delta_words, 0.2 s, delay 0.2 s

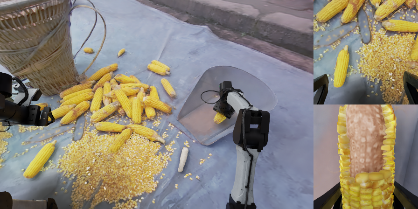R 412 738 649, 29 91 31, 72 1 -69, 58. L -437 492 391, -1 88 47, 100 1 2, 98. Camera 798, 1 72 70, 100 -2 0

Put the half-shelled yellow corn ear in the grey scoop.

R right 12 down 25 away 2 tipnear 1 close 10 L right 0
